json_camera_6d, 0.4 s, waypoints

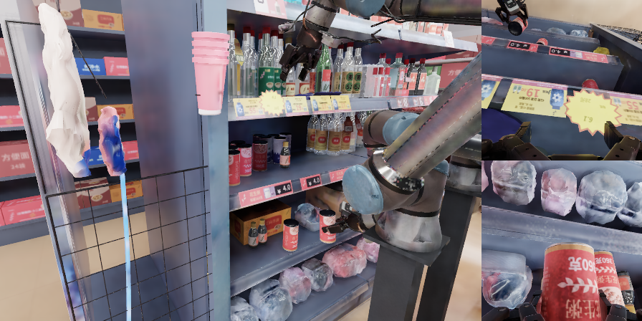R 374 285 1112, -63 34 70, -68 19 -71, 65. L 164 -261 836, -30 74 60, -77 19 -61, 88. Camera 702, -1 -96 -27
{"right": {"position": [0.374, 0.285, 1.112], "rotation": [0.372, 0.921, -0.112, -0.679, 0.188, -0.710], "gripper": 0.065}, "left": {"position": [0.164, -0.261, 0.836], "rotation": [0.563, 0.649, -0.512, -0.770, 0.186, -0.611], "gripper": 0.088}}

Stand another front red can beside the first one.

{"right": {"position": [0.287, 0.319, 1.181], "rotation": [0.367, 0.928, 0.059, -0.476, 0.242, -0.845], "gripper": 0.024}, "left": {"position": [0.164, -0.261, 0.836], "rotation": [0.563, 0.649, -0.512, -0.770, 0.186, -0.611], "gripper": 0.088}}
